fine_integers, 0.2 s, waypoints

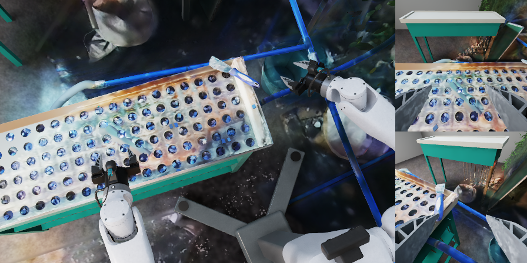R 589 -202 153, 76 37 -53, 40 -91 -7, 71. L 530 451 248, 81 -12 -57, -14 -99 0, 83. Camera 251 293 1465, 20 -8 -98, -39 -92 0
58887,-20228,15288,-25016,-4667,-13524,7144,52968,45061,24842,27180,-1850,14236,8260

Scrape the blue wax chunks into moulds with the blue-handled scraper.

59487,-17619,13722,-24615,-5021,-13374,7102,52184,48722,25238,27343,-1395,14329,8260
